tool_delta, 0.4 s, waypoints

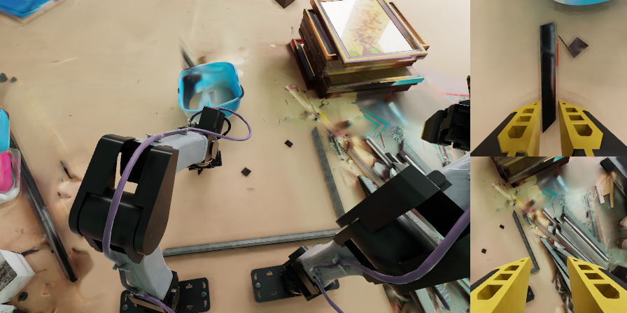R 402 405 269, 12 89 43, 96 1 -29, 45. L -104 670 364, -18 91 36, 98 13 17, 20. Camera 687, 0 87 49, 100 0 0

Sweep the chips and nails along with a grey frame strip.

R500500500500500500499 L502516502501498500480
